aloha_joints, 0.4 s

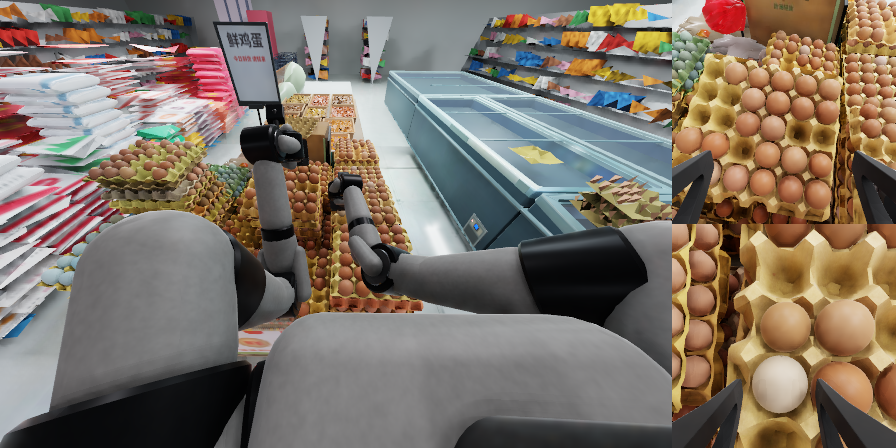R joints -10 -41 1 -72 -25 60 11, 657 36 230, 57 3 -82, 4 -100 -1, 46. L joints -11 -7 5 -138 8 89 16, 597 216 475, 85 15 -50, 17 -99 0, 89. Torso joints 700. Base. Camera 62 62 738, 70 0 -72, 1 -100 1
[-0.187, -0.115, 0.085, -2.401, 0.132, 1.559, 0.278, 0.99, -0.172, -0.712, 0.024, -1.258, -0.442, 1.051, 0.195, 0.52, 0.700, 0.000, 0.000, 0.000]

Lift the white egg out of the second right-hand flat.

[-0.187, -0.115, 0.085, -2.401, 0.132, 1.559, 0.278, 0.99, -0.177, -0.712, 0.026, -1.235, -0.442, 1.025, 0.199, 0.52, 0.700, 0.000, 0.000, 0.000]
